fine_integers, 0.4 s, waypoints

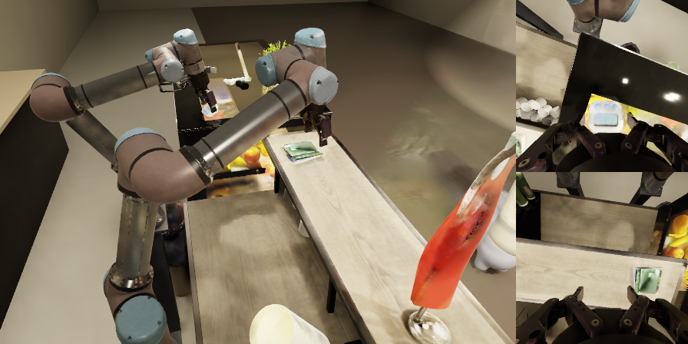R 570 -12 486, 18 1 -98, -7 100 0, 88. L 323 491 394, 25 7 -97, -27 96 0, 87. Camera 131 -857 1019, 24 78 -58, 96 -28 1
57001,-1228,48628,-1052,29628,62,8760,32334,49093,39365,-3939,28591,498,8723

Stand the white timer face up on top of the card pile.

56987,-1232,48660,-1043,29638,70,8760,32627,49143,38139,-3814,28609,482,4721
